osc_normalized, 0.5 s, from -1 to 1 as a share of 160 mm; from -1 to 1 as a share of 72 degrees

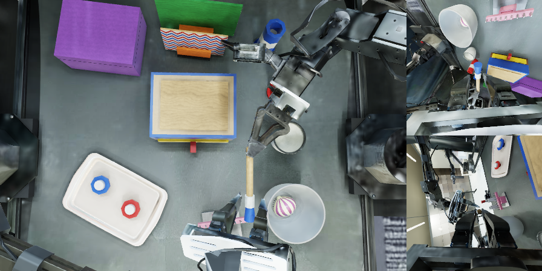R 11 -94 244, -77 54 -33, 26 -20 -94, 10. L -78 -94 229, 50 -40 -77, 9 91 -41, 33. Camera -5 -1 700, 8 -3 -100, 0 -100 3

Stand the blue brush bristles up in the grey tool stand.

[0.001, 0.000, -0.002, 0.000, 0.000, 0.000, 1.00, 0.005, 0.002, -0.004, 0.002, 0.001, 0.000, 1.00]
